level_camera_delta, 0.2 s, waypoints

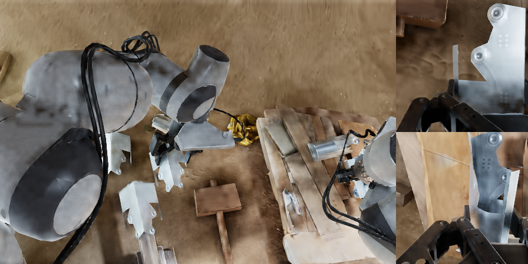R 380 808 279, 19 95 23, -96 24 -17, 48. L -70 908 344, -31 88 -37, -89 -40 -22, 80. Camera 975, 0 90 43, 100 0 0

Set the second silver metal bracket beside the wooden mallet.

R511515503500500498461 L503526510503498501460
